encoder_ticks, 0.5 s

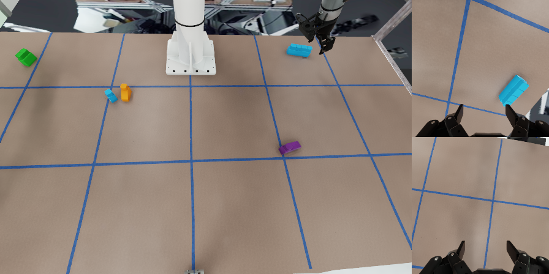R joints 86 -98 107 -86 132 5, 457 -757 233, 10 -1 -99, 12 -99 2, 87. L joints 4 -38 -137 -121 -93 -21, 95 613 144, -10 35 -93, -96 -28 -1, 88. Camera 805 4 703, -41 7 -91, 6 100 5
3025,927,3266,1075,3555,2100,87,2097,1620,491,666,989,1805,88

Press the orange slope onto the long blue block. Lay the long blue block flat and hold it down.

3025,927,3266,1075,3555,2100,87,2389,1479,483,947,1128,1691,88
